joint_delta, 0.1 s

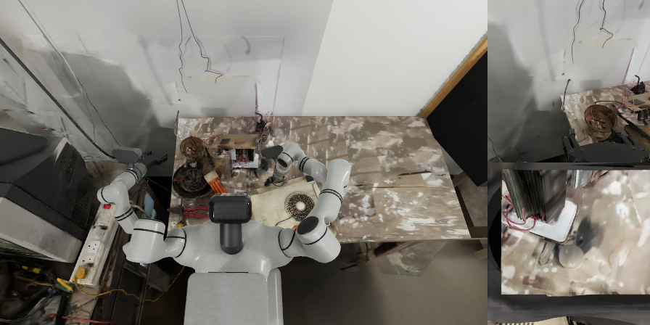R joints 56 84 -143 -72 72 62 31, 385 -184 20, 13 5 -99, 29 -96 -1, 66. L joints -10 -114 43 114 129 90 -153, 425 338 222, 79 -19 -58, -23 -97 1, 66. Camera -200 -32 1267, 49 0 -87, 0 -100 0

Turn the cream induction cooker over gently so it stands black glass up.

R482488490466495511516500
